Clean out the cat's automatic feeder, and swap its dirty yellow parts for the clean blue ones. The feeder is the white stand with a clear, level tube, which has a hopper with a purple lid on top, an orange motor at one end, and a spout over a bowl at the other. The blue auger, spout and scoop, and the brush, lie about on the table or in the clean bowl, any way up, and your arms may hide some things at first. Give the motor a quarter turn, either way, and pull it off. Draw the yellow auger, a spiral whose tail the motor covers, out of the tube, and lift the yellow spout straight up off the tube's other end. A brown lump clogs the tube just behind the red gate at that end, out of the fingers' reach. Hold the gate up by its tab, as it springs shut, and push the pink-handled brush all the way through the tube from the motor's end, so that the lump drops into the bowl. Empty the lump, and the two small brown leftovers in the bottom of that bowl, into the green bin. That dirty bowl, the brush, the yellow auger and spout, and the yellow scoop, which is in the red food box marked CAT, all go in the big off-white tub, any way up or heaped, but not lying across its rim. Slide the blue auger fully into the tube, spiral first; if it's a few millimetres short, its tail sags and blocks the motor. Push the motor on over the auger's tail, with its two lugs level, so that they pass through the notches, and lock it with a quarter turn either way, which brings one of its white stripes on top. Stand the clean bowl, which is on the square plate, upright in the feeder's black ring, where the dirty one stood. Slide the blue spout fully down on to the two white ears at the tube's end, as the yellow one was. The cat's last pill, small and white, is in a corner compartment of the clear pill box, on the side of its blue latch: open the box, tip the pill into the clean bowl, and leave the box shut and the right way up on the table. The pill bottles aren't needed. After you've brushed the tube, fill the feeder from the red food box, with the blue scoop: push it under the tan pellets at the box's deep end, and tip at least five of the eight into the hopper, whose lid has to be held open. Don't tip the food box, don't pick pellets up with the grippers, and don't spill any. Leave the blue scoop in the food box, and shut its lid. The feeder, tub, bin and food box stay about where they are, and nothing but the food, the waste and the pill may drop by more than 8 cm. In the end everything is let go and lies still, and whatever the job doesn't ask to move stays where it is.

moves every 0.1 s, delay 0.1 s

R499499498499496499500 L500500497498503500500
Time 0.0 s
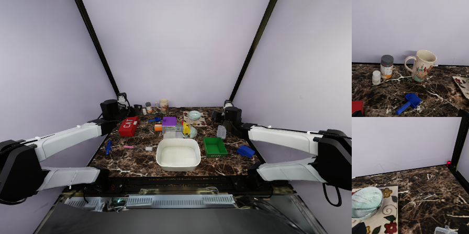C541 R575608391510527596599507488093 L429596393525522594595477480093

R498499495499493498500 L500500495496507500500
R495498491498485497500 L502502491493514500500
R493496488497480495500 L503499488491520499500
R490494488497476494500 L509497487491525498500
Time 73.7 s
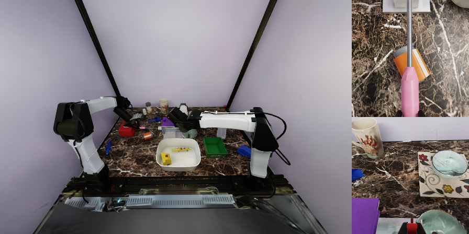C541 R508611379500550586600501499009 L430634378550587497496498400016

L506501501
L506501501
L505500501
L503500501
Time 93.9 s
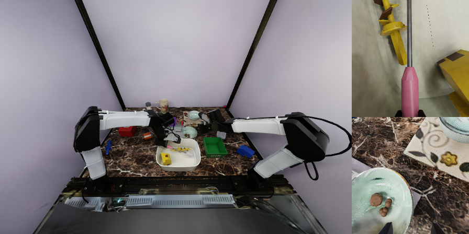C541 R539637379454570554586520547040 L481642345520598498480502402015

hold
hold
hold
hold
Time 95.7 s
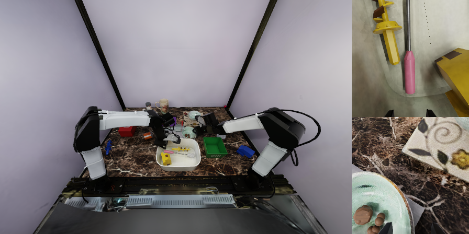C541 R534647384452570553585521548040 L480641344518598497480500402032

R496493508 L498475502
R496494508 L498476502
R496493508 L498478502
R496493508 L498480502
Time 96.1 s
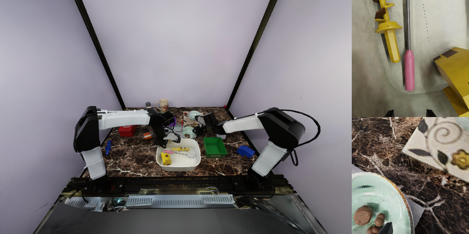C541 R534647384452570553585521548040 L480639344518598496480500402032

R496494508 L499481502501501497500
R496493508 L500482502502501497500
R496494508 L500481502502501497500
R496493508 L500481502502501497500
R496493508 L500482502502501497500
R496493508 L500481502502501497500
R496494508 L500482502502501497500
R496493508 L500481502502501497500
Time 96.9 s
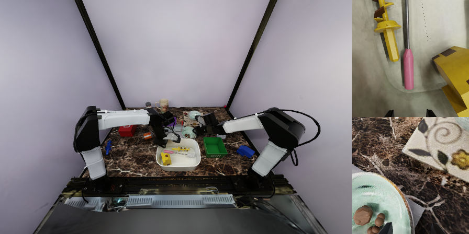C541 R534647384452570553585521548040 L480639344517598496480500402032

R497494507 L500481502502501497500
R497495506 L500481502502501497500
R498495506 L500482503502501497500
R498495506 L500481503502500497500
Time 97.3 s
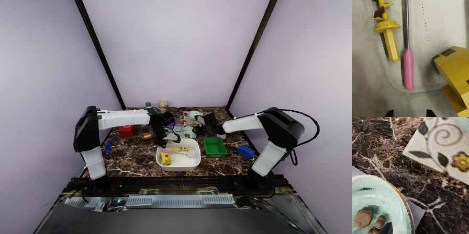C541 R534647385452570553585522548040 L480639344517598496480499402032

R498495506 L501483502502501497500
R497495506 L500485501501501497500
R497495506 L500486501
R497494506 L500486501
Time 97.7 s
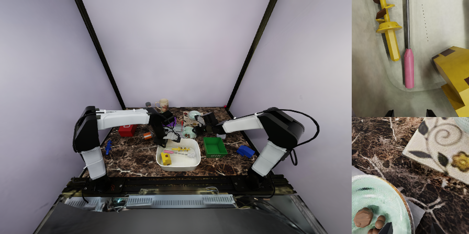C541 R534647385452570553585522548040 L480638344518598496480500402032

R498494506 L500486501501501497500
R498494506 L501486502501501497500
R498495506 L501486502501501497500
R498495506 L501486502501501497500
R498495506 L501486501501501497500
R498494506 L500487501501501497500
R498495505 L500488501
R498495505 L500490501
R499497503 L500492501
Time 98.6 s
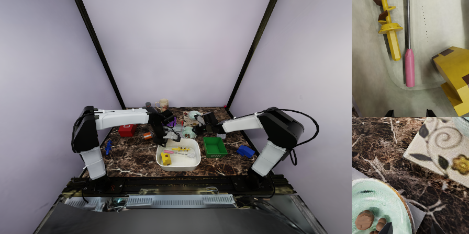C541 R533646385452569553585522549040 L480636344519598497479501402032

R499497503 L500492501
R499498503 L500492501
R499498503 L500492501
R499497503 L500492501
R499497503 L500492501
R499497503 L500492501
R499497503 L500492501
R499497503 L500492501
R499498502 L500493501
L501494501
R501502499 L501497501
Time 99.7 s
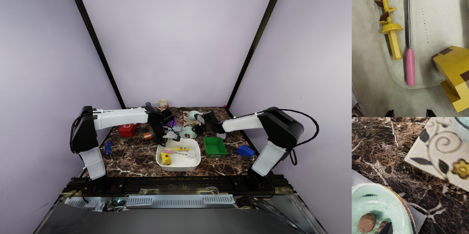C541 R533645386451568554585522549040 L480634344520598498479502402032

R501503499
R501502499
R501502499499500499460
R501502499499500499460
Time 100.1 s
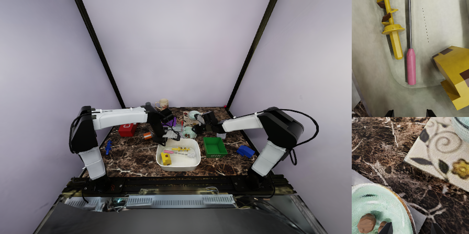C541 R533645386451569554585522549024 L480634344520598498479502402032

R501502499499500499476
R501501499499500499493
R501501499499500499493
R501502499499500499493
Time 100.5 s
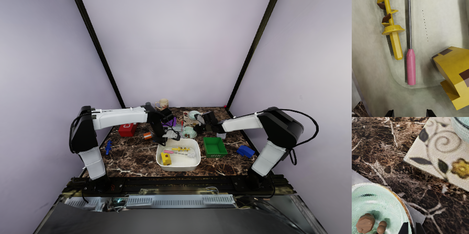C541 R533645386452569554585522548008 L480634344521598497479502402032

hold
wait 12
R501495499 L498498500501496500500
R502489499 L497495500501492499500
R504483499 L492489500503485498500
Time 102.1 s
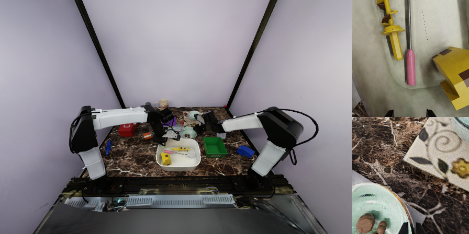C541 R533645386452570553585522548008 L480634344521598497480501402032

R505476499 L487483500504479497500
R513476499 L478478500506474496500
R521475501504500502493 L472477500506471495500
R528469503503502502493 L466481502506470496500
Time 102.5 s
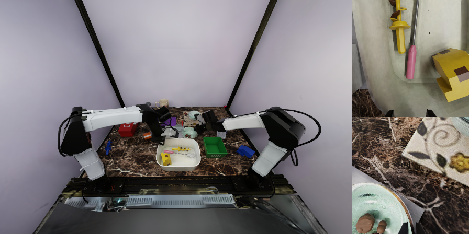C541 R536644385454573551586521547008 L476628343524597503498504400032

R531467501501503502493 L462485504506469496500
R525457494497506502493 L459490505506469497500
R516446490495507503493 L457493504506470497500
R506444493497506504493 L466495504506476497500
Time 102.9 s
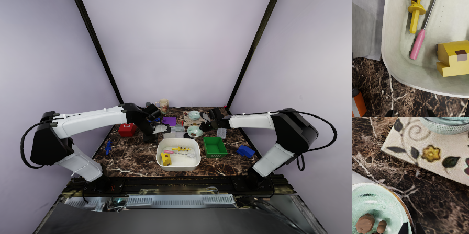C541 R546638383462579547590520539008 L463622342526596515526508404032

R506441490496510505493 L464496505506476497500
R510446483494513504493 L461498505506476498500
R511457481493512503493 L464502505505479499500
R513461475493513503493 L460501504505478498500
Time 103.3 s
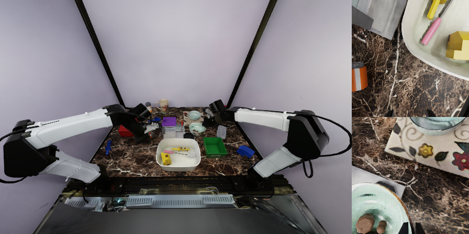C541 R549627380466583545593522529008 L454620342525594522542510410032

R513465469492513504493 L457502503505478498500
R512470470493512504493 L460505501504479499500
R513473467494512505493 L457505501504479499505
R515477467495512505493 L455507500504478500505
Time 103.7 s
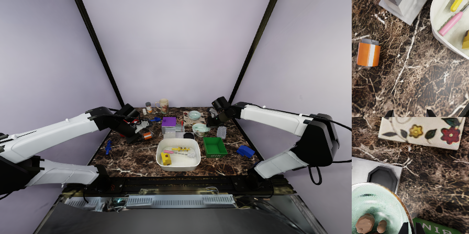C541 R553623371471588538596524517008 L444618342525592531558511419034

R513481470497511505493 L456511500502480501500
R516486467497511505493 L454512498502479501500
R518494464496510505493 L453512498502479500500
R517500466495509504493 L457514498502481501500
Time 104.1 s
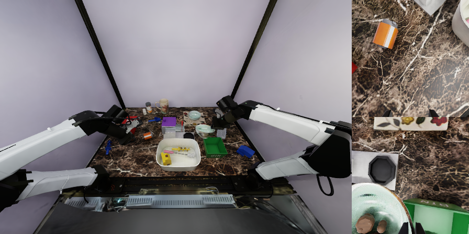C541 R558618362473589536596527507008 L432619341521590538572512432037

R519503464494508503493 L455515498502480500500
R519504465494508504493 L455516498502481500500
R517505468495507504493 L459517498501482500500
R520505465496507504493 L460518497501483500505
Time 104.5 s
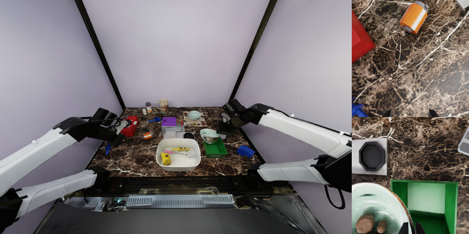C541 R564620352475591532596527498008 L417620341513588545586512451037

R520504464496507504493 L462519496501485499505
R517504469496507504493 L467520497501487499500
R515504473496506504493 L465521497502486498500
R513504478496506504493 L467521498503487498500
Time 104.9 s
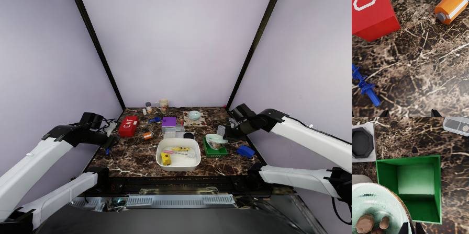C541 R570620342476592531596527493008 L405623339505587549594512469042

R509506484496505504493 L474519500502490498500
R504504489497503504493 L471519503504487498500
R500503494498502504493 L471520506505487497500
R497503497499501504493 L478518506505490498500
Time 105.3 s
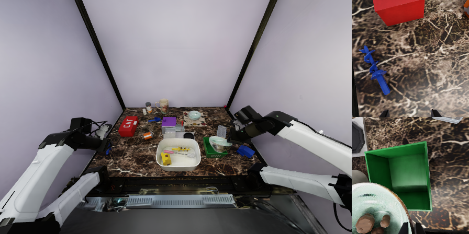C541 R574620338477593529596527489008 L395628337499586550599509487042

R497503499500501504493 L475519506506487498500
R496502499500501504493 L479518508507489498500
R496502499500501504493 L482516508506490498500
R496502499500501504493 L481517507506487499500
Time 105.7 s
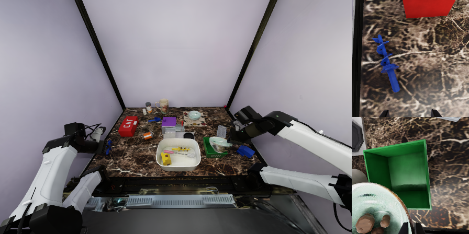C541 R574621338477593528596527489008 L387633336493585551600506504042

R496502500500501504493 L485515509506489499500
R496502500500501504493 L485518508506487499500
R496501500501501504493 L487514507505488499500
R497500501501501504493 L488512507506488499500
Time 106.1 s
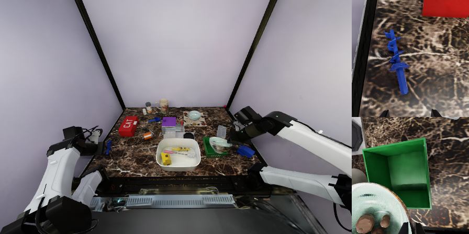C541 R574621338477593528596527488008 L385637337489584553599504513042

R497500501501501504493 L489511506505488499500
R497500501501500504493 L488513505504487499500
R497500501501500503493 L489514504504486499500
R497500501501500503493 L489512504503488500500
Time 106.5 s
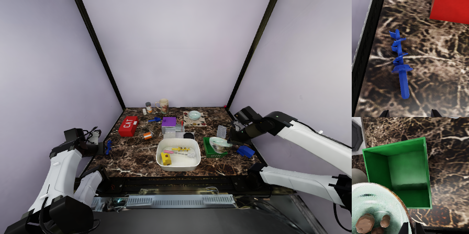C541 R574621338477593527595527488008 L383639338487583555598501521042

R497500501502500503493 L489512504503488501500
R497500501502500503493 L490511504503488501500
R497500501502500503493 L491511503503490501500
R496500502501500503493 L493509503502492501500
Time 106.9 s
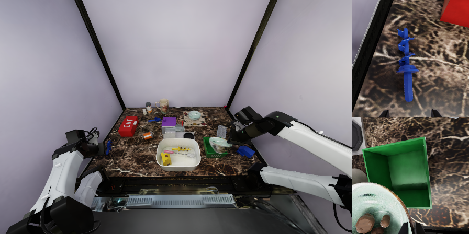C541 R574621338477593528595528488008 L382641338483582555595499530042

R496501502501500503493 L493506503502494502500
R496500502501500503493 L493505503501495502500
R496500502502500503493 L494506503501497502500
R496499503502500503493 L494506503501497502500
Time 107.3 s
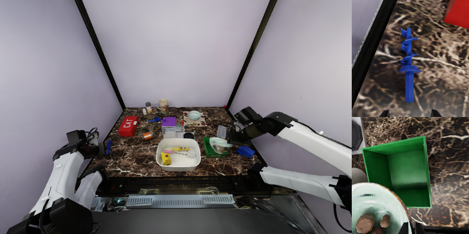C541 R574621337476593527595528488008 L382641338482582555595499532042

R497499503502500503493 L495506503501497502500
R496498503502500503493 L495506503501498502500
R496498504502500503493 L495506503501497502500
R496498504502500503493 L495506503501498502500
R496498504502500503493 L495506503501498502500
R496498504502500503493 L495506503501498502500
R496498504502500503493 L495506503501498502500
R497499504502500502493 L496506503501498503500
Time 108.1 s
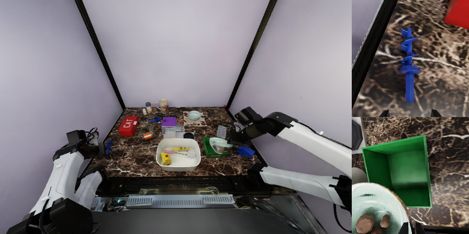C541 R573621337476593527595528488008 L382641338482582555594499533042

R498499503 L496506503501498503500
R498499502 L495506503501498502500
R499499501 L495506503501498502500
L495506503501497502500
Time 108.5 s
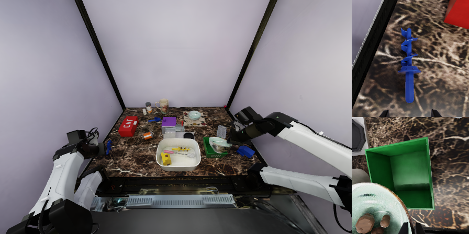C541 R573621338475593528595529488008 L382641338482582555595499532042

R498500499498503502493 L496506503501498502500
R497501498495506503493 L495506503501498502500
R495503496491510505493 L495506503501498502500
R494504494487513505493 L495506503501498502500
R494504492484516506493 L496506503501498502500
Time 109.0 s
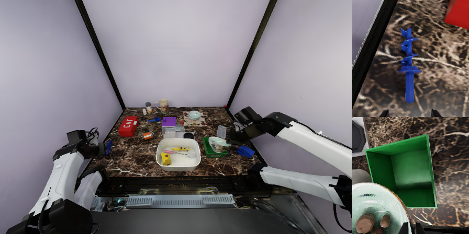C541 R572622338473593525593532480008 L382641338482582555595499533042

R493503490482517507493 L495506503501498502500
R493501490482518508493 L495506503501498502500
R492499490482518509493 L495506503501498502500
R492498490482518511493 L496506503
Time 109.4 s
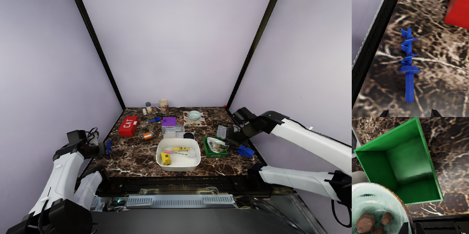C541 R570625336471595515586532461008 L382641338482582555595499533042

R491496490482517512493 L496506503
R490496491482517513493 L495506503501498502500
R489497490482516513493 L495506503501498502500
R489498489482515514493 L495506503501498502500
